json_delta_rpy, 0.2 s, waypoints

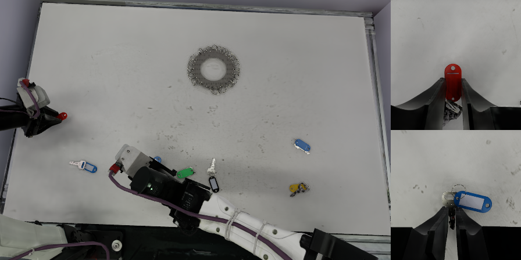R 194 136 56, 36 57 -74, 85 -52 1, 8. L 343 415 70, 41 -62 -67, -83 -56 1, 21. Camera 158 17 767, 22 0 -97, 4 -100 1

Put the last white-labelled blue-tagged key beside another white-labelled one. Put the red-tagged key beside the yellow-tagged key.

{"right": {"position": {"x": -3.4, "y": 54.3, "z": 25.4}, "rotation": {"roll": 6.3, "pitch": -2.8, "yaw": 5.7}, "grip": 0.00}, "left": {"position": {"x": 0.0, "y": 2.2, "z": -0.1}, "rotation": {"roll": 0.3, "pitch": -0.1, "yaw": 0.0}, "grip": 0.00}}
